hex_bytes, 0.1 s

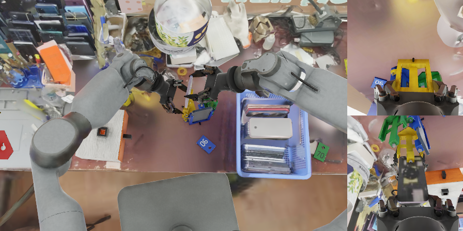R 47 964 336, -66 73 16, -24 0 -97, 67. L 42 1158 340, 60 78 -17, 27 0 96, 79. Camera 1228, 0 97 25, 100 0 0

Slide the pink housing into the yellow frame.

7FE8007FC81A7DE80B5DD80080080080080080093A
